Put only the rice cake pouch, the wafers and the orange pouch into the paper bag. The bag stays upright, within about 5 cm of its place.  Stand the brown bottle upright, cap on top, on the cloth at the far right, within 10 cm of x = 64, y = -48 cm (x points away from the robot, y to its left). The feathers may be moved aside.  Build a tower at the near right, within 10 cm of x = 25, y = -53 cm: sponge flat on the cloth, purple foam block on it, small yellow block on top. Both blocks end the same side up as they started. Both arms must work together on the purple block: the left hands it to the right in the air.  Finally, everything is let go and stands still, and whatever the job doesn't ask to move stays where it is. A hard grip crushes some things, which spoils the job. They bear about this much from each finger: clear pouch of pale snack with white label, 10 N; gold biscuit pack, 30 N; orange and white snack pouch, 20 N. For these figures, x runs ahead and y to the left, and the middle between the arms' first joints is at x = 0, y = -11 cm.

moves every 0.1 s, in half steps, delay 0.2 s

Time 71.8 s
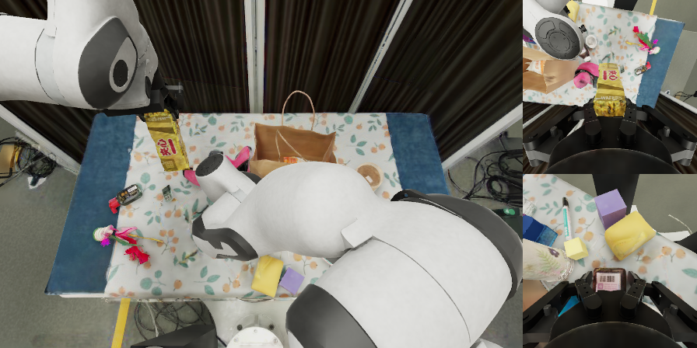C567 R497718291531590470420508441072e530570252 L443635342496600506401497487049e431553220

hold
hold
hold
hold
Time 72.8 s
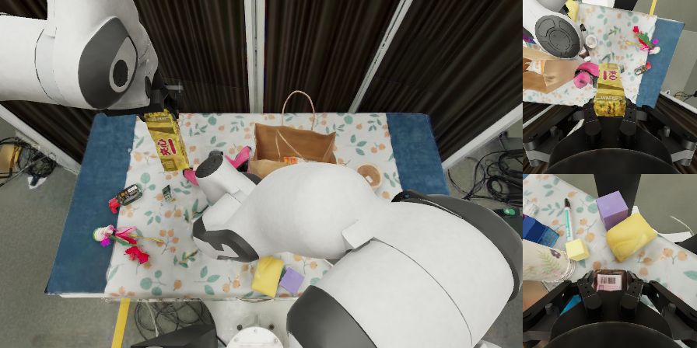C567 R498718291532590471421509440066e530570252 L443635342496600506401497487049e431553220

R486502512501504496500
R488504510
R488506510
R488506510
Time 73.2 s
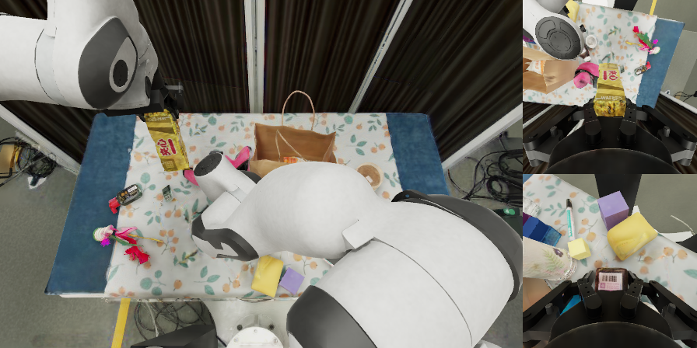C567 R497717292533590471421509440066e530570252 L443635342496600506401497487049e431553220

R489506509
R492510506
R496512504500500497470
R499514504499500499470
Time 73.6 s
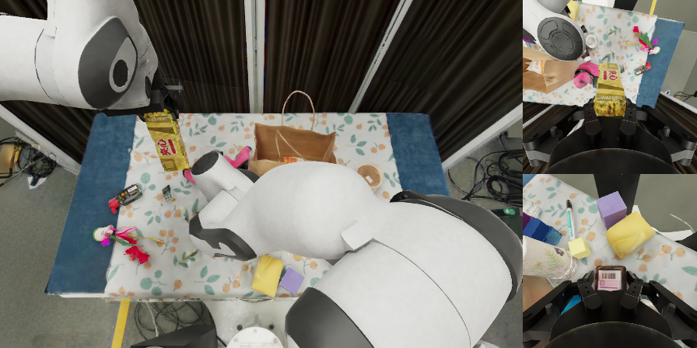C567 R496716293534590471420511441066e529570252 L443635342496600506401497487049e431553220

R502512504499500499472
R503510500500500500478
R503510500499500501478
R503510500499500501478
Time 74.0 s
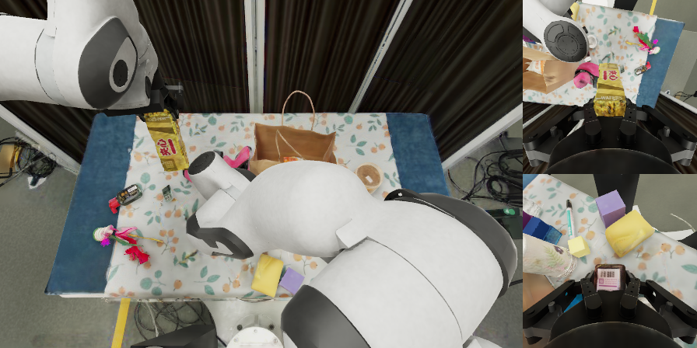C567 R495716293535589471420512441058e529571252 L443635342496600506401497487049e431553220

R503500500e491498492
R506488500e495492485
R507474498
R507460496
R507444493
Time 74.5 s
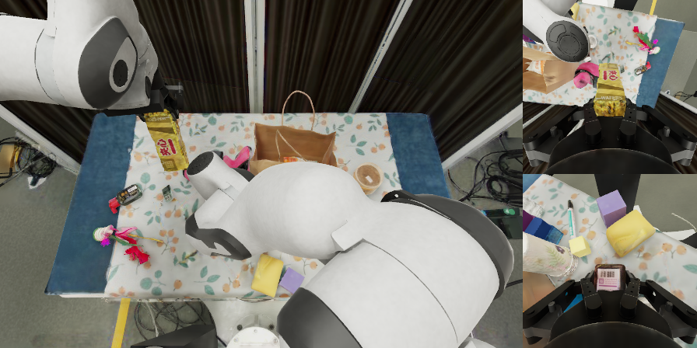C567 R496716293536589472421513440058e528571252 L443635342496600506401497487049e431553220

R505428491497502506490
R501434490499500507490
R498444487497500509490
R498458485497500509490
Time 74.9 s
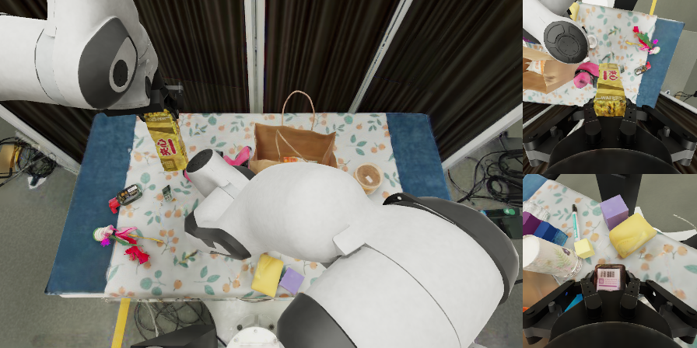C567 R497713294537588472421515441058e528570251 L443635342496600506401497487049e431553220

R498470479495502509490
R499474477495502509490
R499474477495502509490
R501476482496500507490
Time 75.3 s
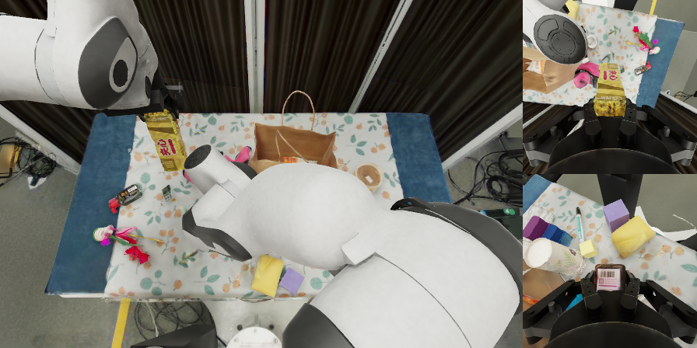C567 R497710295537589473421515441058e529568249 L443635342496600506401497487049e431553220

R502478486
R505486491
R504494496
hold
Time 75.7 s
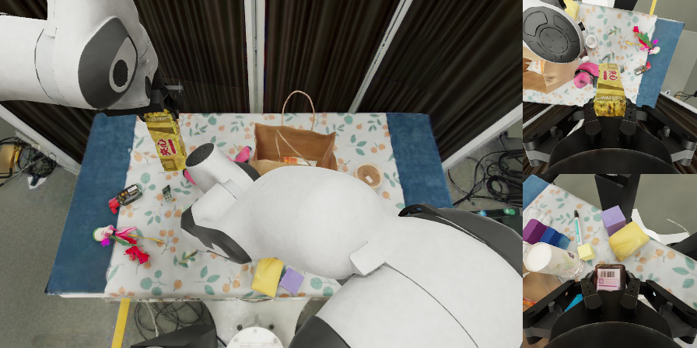C567 R496707293535589471420511441058e530567247 L443635342496600506401497487049e431553220

R500506503
R499508504
R497506506
R496506504
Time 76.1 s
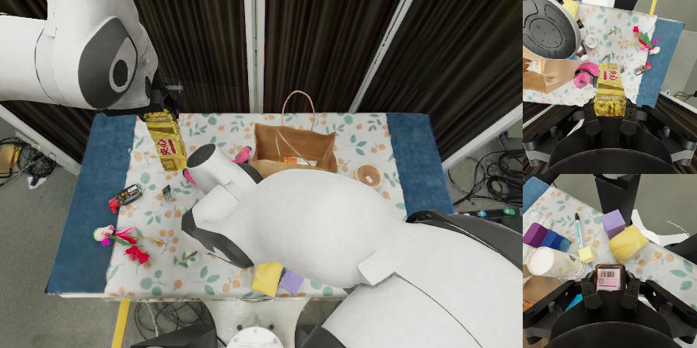C567 R497706292534589471420511441058e531566245 L443635342496600506401497487049e431553220

R494506503
R494506503
R494506503
R494506503
R494506503
R494506503
R494506503
R494504503
R496502504
R496500504
R497500503
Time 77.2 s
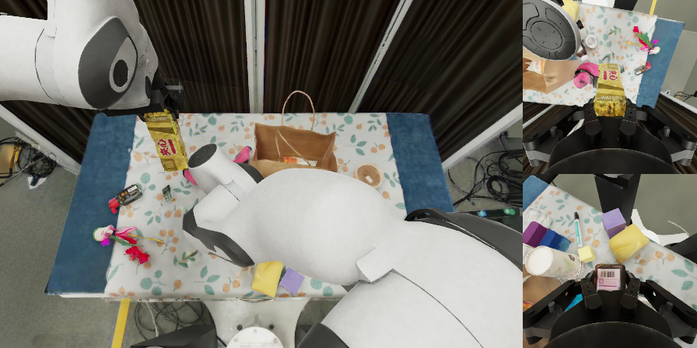C567 R497707292534589471420511441058e531566246 L443635342496600506401497487049e431553220

hold
hold
hold
hold
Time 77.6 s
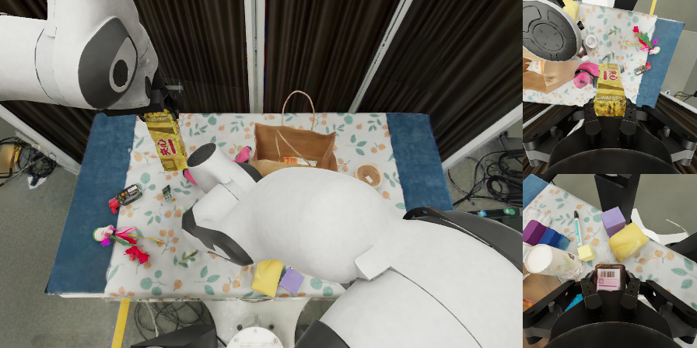C567 R497707293534589471420511441058e530566246 L443635342496600506401497487049e431553220

R504506496
R507516490
R509524487
R511530485
R511530485
R511528488
R511524488
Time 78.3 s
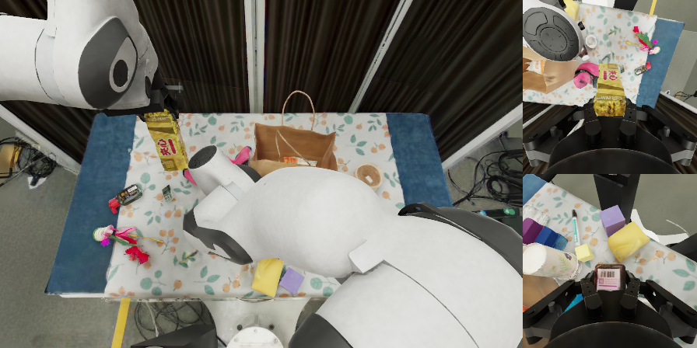C567 R497710292534589470420510440058e530567248 L443635342496600506401497487049e431553220

R511520491
R511518491
R512518492
R512514492506500497490
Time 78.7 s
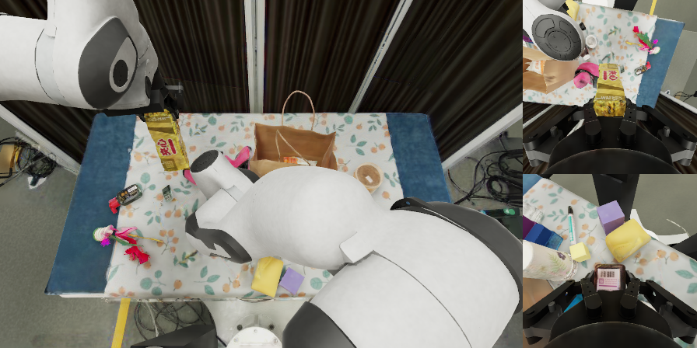C567 R497714291533589469420509440058e529569249 L443635342496600506401497487049e431553220

R513510495506500497490
R513506495506500497490
R514502497506500497490
R513502498506500497490
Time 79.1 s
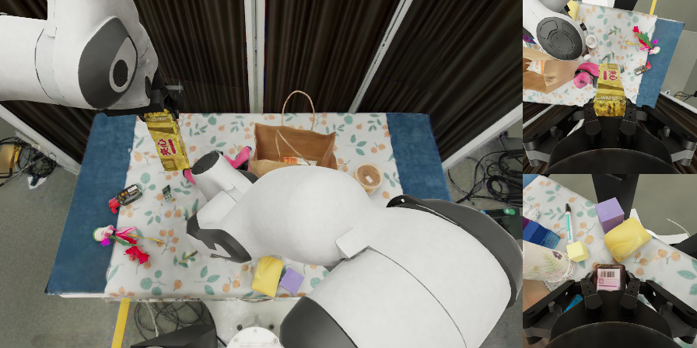C567 R496715290533589468420509440058e528570250 L443635342496600506401497487049e431553220

R513502498506500497490
R513500498506500497490
R513498498506500497490
R511496500506500497514
R510496498503498497512
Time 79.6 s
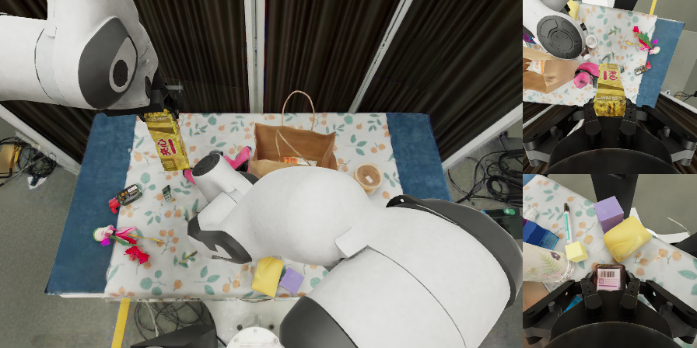C567 R497716290533589469420509441058e528570250 L443635342496600506401497487049e431553220

R510496498503498497512
R507496498501498499506
R504494501
R501492501
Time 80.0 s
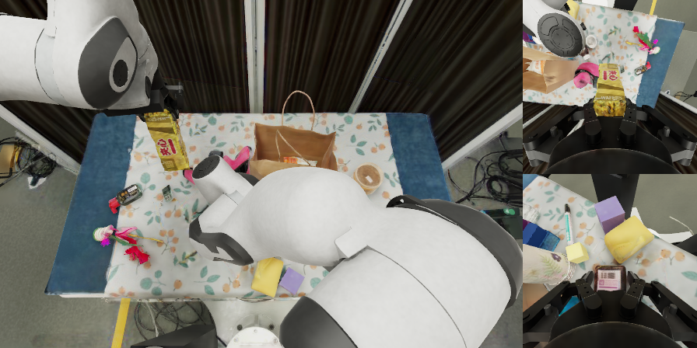C567 R498717290534589470420511441070e528570250 L443635342496600506401497487049e431553220

R501492501
R500494500
hold
hold
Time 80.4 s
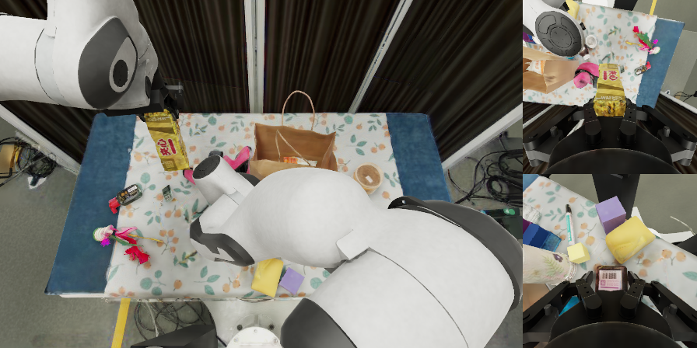C567 R498716290534589471420511441070e529569250 L443635342496600506401497487049e431553220

hold
R499506501497500503500
R499510504496500507500
R496514507495500512500
R493518507492498514500
R493516504491500513500
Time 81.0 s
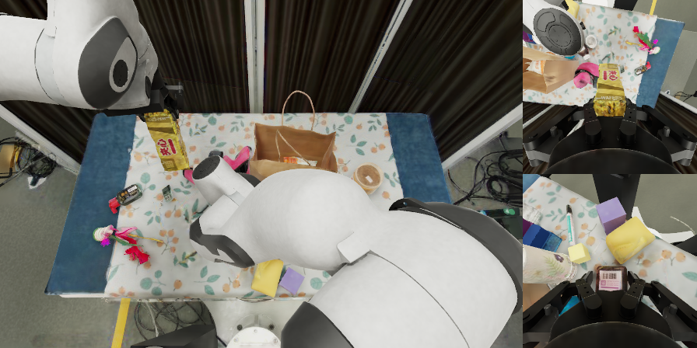C567 R498716290534590471420511441070e529569249 L443635342496600506401497487049e431553220

R492516500490502510500
R489514498492502509500
R486514495492504509500
R486514495492504509500
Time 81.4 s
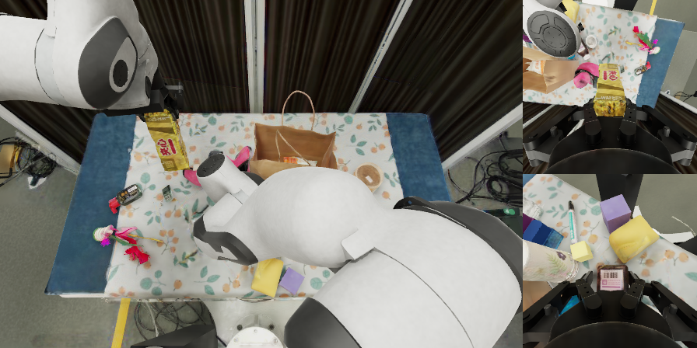C567 R499716291533590471421509439070e529569250 L443635342496600506401497487049e431553220

R486514495492504509500
R487514496493502507500
R489514498496502504500
R490510499
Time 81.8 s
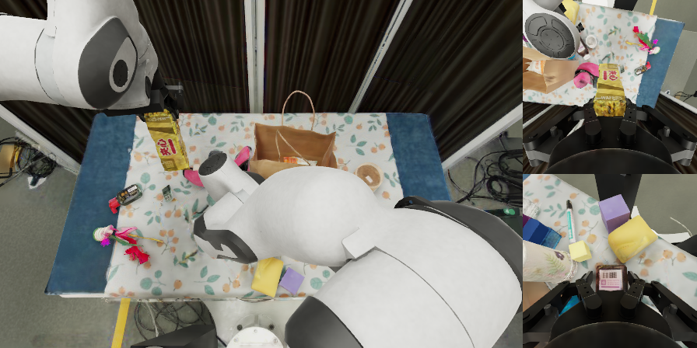C567 R499716291531590470420507440070e529569250 L443635342496600506401497487049e431553220

R492506500
R493500504
R495498506
R497496506
